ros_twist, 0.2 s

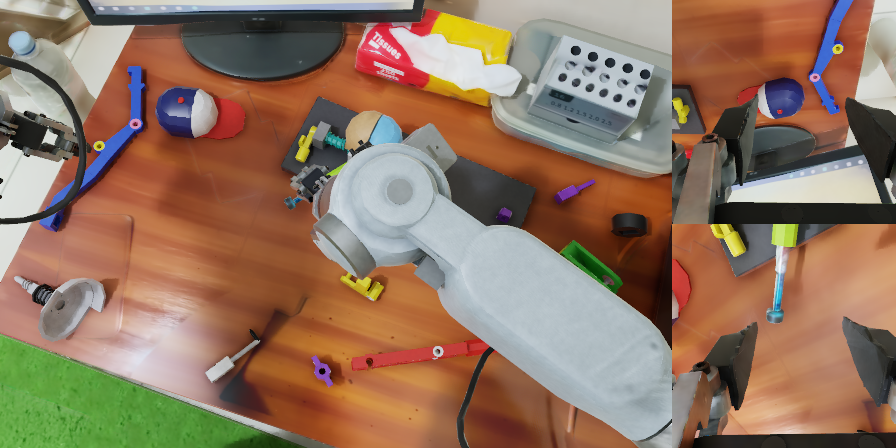R 480 108 102, 23 31 -92, -44 -82 -38, 52. L 431 387 207, 31 -4 -95, 11 99 -1, 55. Camera 240 4 842, 29 10 -95, 32 -95 0

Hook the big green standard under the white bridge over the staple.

right_twist: {linear: {x: 0.006, y: -0.124, z: 0.031}, angular: {x: -0.16, y: -0.15, z: 0.64}}
right_gripper: {position: 0.054}
left_twist: {linear: {x: 0.000, y: 0.000, z: 0.000}, angular: {x: 0.00, y: 0.00, z: 0.00}}
left_gripper: {position: 0.055}
